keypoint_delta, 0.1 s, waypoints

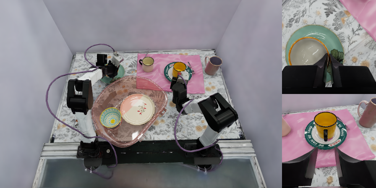R 220 849 594, 21 15 97, 98 -1 -21, 42. L -196 889 696, 42 68 60, 75 11 -65, 4. Camera 952, -2 86 51, 100 3 0

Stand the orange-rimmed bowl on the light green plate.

R500500500497501501505501499 L500500500515502488485498513
